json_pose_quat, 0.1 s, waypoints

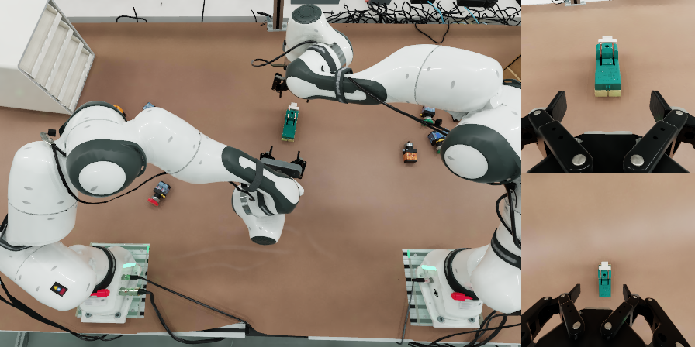R 551 -62 136, 0 0 -100, -20 -98 0, 89. L 387 -32 79, 91 -19 -37, -20 -98 0, 89. Camera -28 34 1057, 32 2 -95, 1 -100 -2
{"right": {"position": [0.551, -0.062, 0.136], "rotation": [0.000, -0.995, 0.101, 0.001], "gripper": 0.089}, "left": {"position": [0.387, -0.032, 0.079], "rotation": [0.056, 0.824, -0.084, 0.558], "gripper": 0.089}}

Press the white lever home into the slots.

{"done": true}
